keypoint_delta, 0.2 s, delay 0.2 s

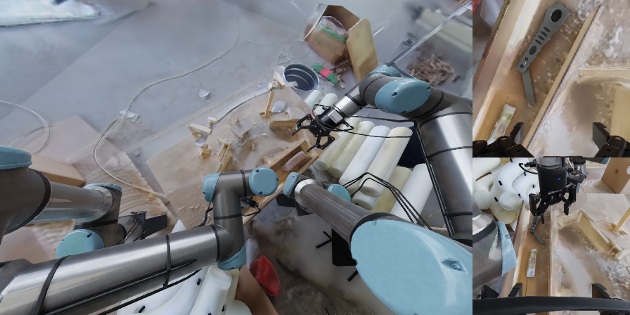R 323 505 236, -49 78 -38, -61 0 79, 88. L 107 636 77, 2 99 11, -90 -3 44, 88. Camera 765, 8 95 31, 100 -9 0

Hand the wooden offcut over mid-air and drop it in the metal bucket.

R500500500497500504503500497 L569531654487499475500494562
